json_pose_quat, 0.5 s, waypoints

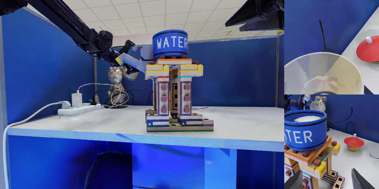R 258 -246 268, 88 47 -11, 48 -88 0, 56. L 627 24 241, 70 -68 -21, -66 -52 -55, 78. Camera -54 -23 124, 100 1 -4, 1 -100 -1
{"right": {"position": [0.258, -0.246, 0.268], "rotation": [0.162, -0.721, -0.184, -0.648], "gripper": 0.056}, "left": {"position": [0.627, 0.024, 0.241], "rotation": [0.056, 0.604, -0.488, 0.627], "gripper": 0.078}}

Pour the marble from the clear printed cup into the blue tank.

{"right": {"gripper": 0.057}, "left": {"position": [0.650, 0.058, 0.195], "rotation": [0.158, 0.633, -0.413, 0.635], "gripper": 0.064}}
